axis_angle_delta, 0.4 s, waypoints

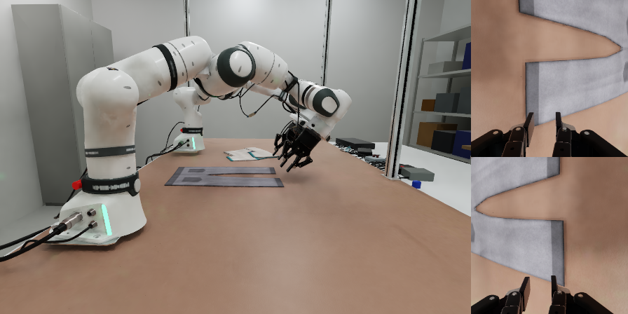R 494 -118 76, -60 -1 -80, 80 2 -60, 30. L 485 108 74, -61 -1 -80, -80 -1 61, 30. Camera 331 -1159 340, -4 98 -21, 100 4 0

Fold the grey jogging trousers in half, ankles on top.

right position: 0.3 0.0 0.9; rotation: -0.64 -0.76 -0.12 0.2; gripper: 2.9
left position: 0.5 0.1 0.9; rotation: 1.00 0.03 -0.02 0.5; gripper: 3.0
